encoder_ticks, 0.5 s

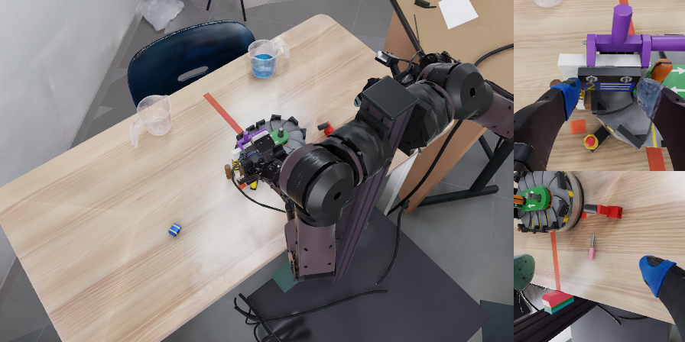R joints -34 46 27 103 88 7 -52, 220 -241 155, 44 50 -74, -4 -82 -58, 93. L joints 8 -8 30 90 -6 25 7, 303 70 100, 90 -4 -43, -5 -100 -1, 50. Camera -261 462 1105, 43 -31 -85, -59 -81 0
1656,2566,2358,3218,3047,2131,1459,93,2136,1960,2393,3068,1981,2328,2128,50

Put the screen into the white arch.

1656,2566,2358,3218,3047,2131,1459,93,2131,1962,2393,3061,1980,2327,2126,12
